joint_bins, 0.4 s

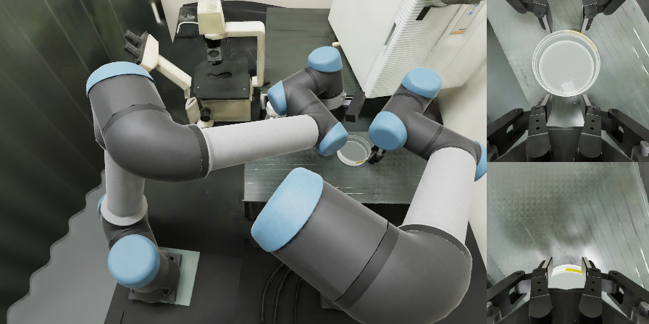R joints -216 -109 131 -111 -90 79, 341 -366 191, 0 0 -100, -90 43 0, 40. L joints -240 -69 91 -124 -107 53, 389 -259 189, -15 -31 -94, -91 42 0, 40. Camera -156 -8 953, 51 4 -86, 5 -100 -1

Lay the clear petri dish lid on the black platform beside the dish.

128 126 125 132 128 128 120 128 127 126 131 128 128 119
